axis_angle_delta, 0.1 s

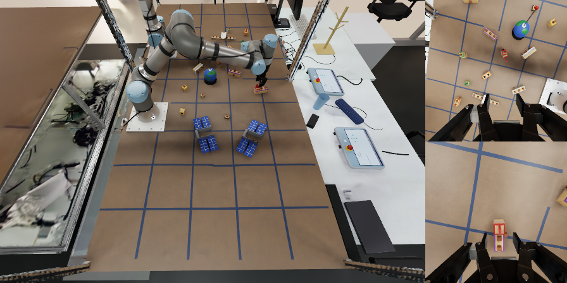R 754 -155 92, 0 0 -100, -21 98 0, 55. L 481 281 398, 0 0 -100, -97 -26 0, 55. Camera 434 -1131 991, -1 49 -87, 100 -1 -1

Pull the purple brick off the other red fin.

right position: 0.0 0.0 -2.0; rotation: 0.00 -0.01 1.00 0.9; gripper: 5.5
left position: 0.0 0.0 0.0; gripper: 5.6
